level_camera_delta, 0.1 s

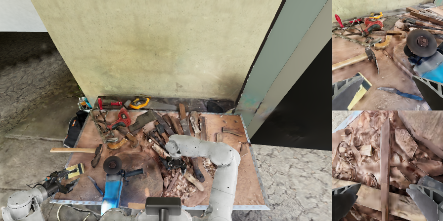R 83 1113 406, 9 95 -29, -81 23 53, 79. L -521 964 319, 39 60 70, 87 1 -49, 79. Camera 1174, 1 77 64, 100 -1 0

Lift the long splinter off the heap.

R500502501498501494461
